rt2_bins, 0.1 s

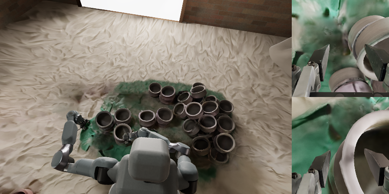R 348 266 184, -3 71 -70, 94 26 22, 51. L 427 599 268, 15 -6 -99, 97 -20 16, 51. Camera -100 12 1626, 56 4 -83, 9 -100 1

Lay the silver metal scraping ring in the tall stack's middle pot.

0 128 116 136 125 130 121 123 128 128 128 128 128 128 124
